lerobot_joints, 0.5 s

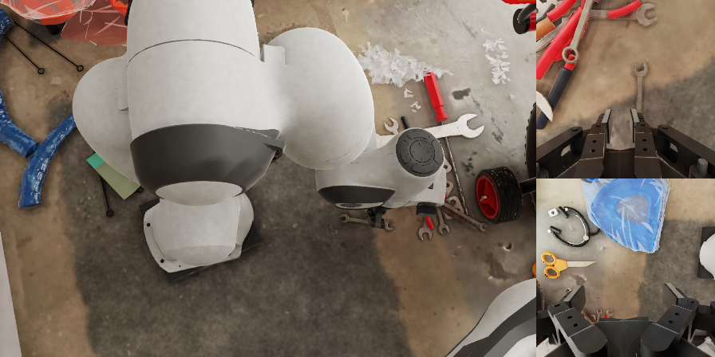R joints -1 -41 1 -154 0 112 45, 326 -211 320, -1 -2 -100, -100 0 1, 85. L joints -19 -8 -1 -173 0 165 -34, 288 106 74, 0 0 -100, -52 -86 0, 21. Camera 16 -5 1072, 10 23 -97, 92 -40 0
{"right_j1.pos": -1.0, "right_j2.pos": -40.9, "right_j3.pos": 0.8, "right_j4.pos": -153.5, "right_j5.pos": -0.2, "right_j6.pos": 111.8, "right_j7.pos": 44.8, "right_grip.pos": 100, "left_j1.pos": -19.3, "left_j2.pos": -7.7, "left_j3.pos": -0.7, "left_j4.pos": -172.6, "left_j5.pos": -0.2, "left_j6.pos": 164.8, "left_j7.pos": -33.7, "left_grip.pos": 25}

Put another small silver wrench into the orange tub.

{"right_j1.pos": -1.0, "right_j2.pos": -40.9, "right_j3.pos": 0.8, "right_j4.pos": -153.5, "right_j5.pos": -0.2, "right_j6.pos": 111.8, "right_j7.pos": 44.8, "right_grip.pos": 100, "left_j1.pos": -24.3, "left_j2.pos": -5.0, "left_j3.pos": -0.8, "left_j4.pos": -172.8, "left_j5.pos": -0.2, "left_j6.pos": 167.7, "left_j7.pos": -37.3, "left_grip.pos": 25}
